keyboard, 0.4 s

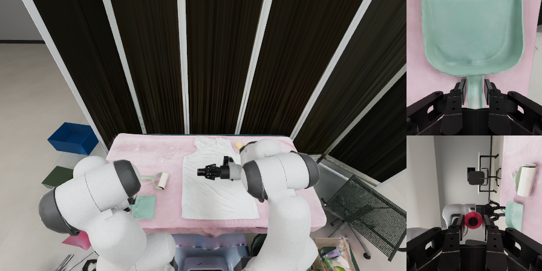R -1 877 548, -100 0 -1, 0 100 0, 26. L -408 1041 425, 0 100 0, 2 0 -100, 27. Camera 1085, 1 73 69, 100 -1 0

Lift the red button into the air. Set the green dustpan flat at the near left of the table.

R> x26 L> r1 x26
